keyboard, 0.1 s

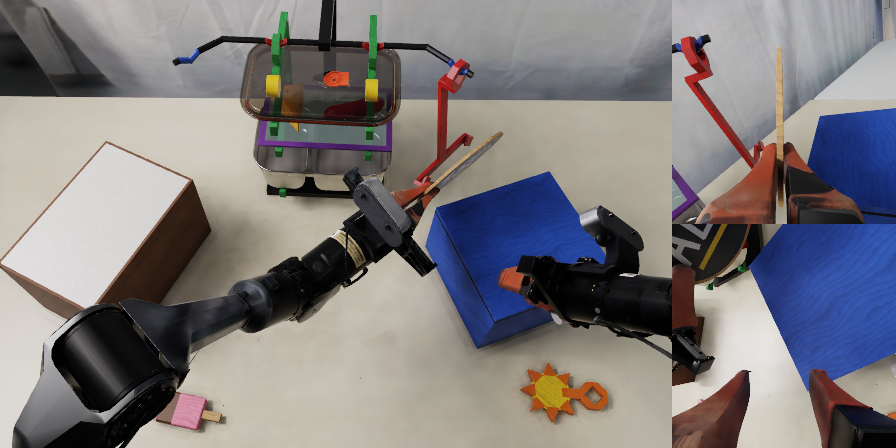R 234 662 297, -50 74 45, 77 62 -15, 46. L 124 646 425, 76 3 65, 62 27 -73, 4. Camera 849, 0 86 50, 100 0 0

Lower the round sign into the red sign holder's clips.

R> d6 f2 s3 i1 q2 l3 z2 L> d5 f4 w8 k2 q1 l3 x4
